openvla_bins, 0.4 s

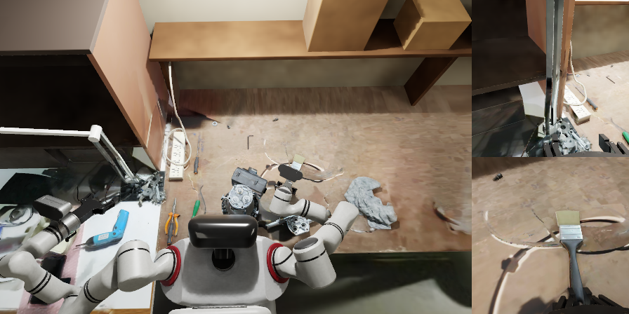R 232 129 1267, 24 -6 97, 90 39 -20, 16. L -458 142 985, 29 -39 87, 94 31 -18, 63. Camera 1204, -1 -46 -89

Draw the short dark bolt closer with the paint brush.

130 118 122 129 127 128 0 128 128 128 128 128 128 255
